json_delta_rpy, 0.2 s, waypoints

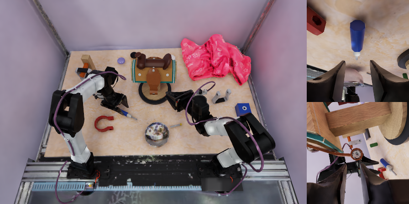R 328 -80 144, 81 55 -20, -25 2 -97, 25. L 296 156 56, -10 -18 -98, 89 -45 -1, 41. Camera -161 -26 951, 49 2 -87, 0 -100 -3

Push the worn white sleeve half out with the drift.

{"right": {"position": {"x": 18.3, "y": 16.3, "z": -11.1}, "rotation": {"roll": -0.4, "pitch": 0.6, "yaw": -0.1}, "grip": 0.29}, "left": {"position": {"x": -3.0, "y": -0.4, "z": -29.8}, "rotation": {"roll": 0.0, "pitch": -0.1, "yaw": -1.8}, "grip": 0.46}}
